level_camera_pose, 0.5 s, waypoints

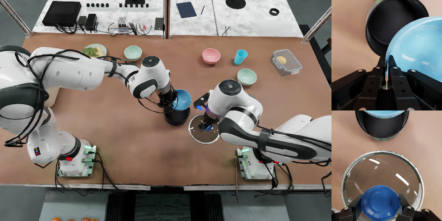R 213 817 308, 0 100 0, 78 0 63, 63. L 35 853 442, 26 96 -6, 77 -17 62, 6. Camera 1054, 1 90 43, 100 -1 0
R553704327500600500578500563063 L509713361526596494577483562006

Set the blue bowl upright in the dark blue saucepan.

R553704327500600500578500563022 L509724360526596494577483562000
